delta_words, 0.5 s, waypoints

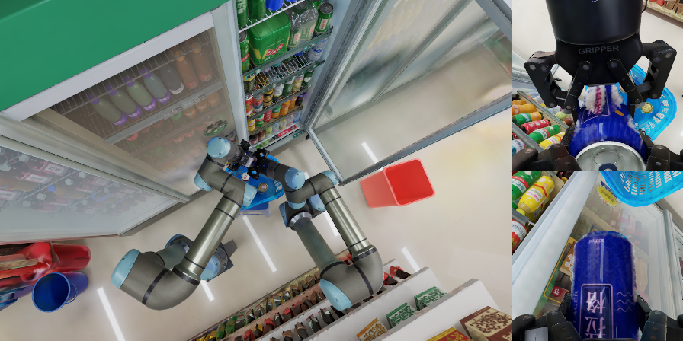R -34 1188 302, -63 66 42, -38 21 -90, 66. L -55 1142 301, 26 96 13, -47 24 -85, 65. Camera 2397, 0 98 21, 100 0 0

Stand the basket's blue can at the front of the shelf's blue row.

R right 0 tipaway 0 close 40 L left 4 up 17 near 2 open 11
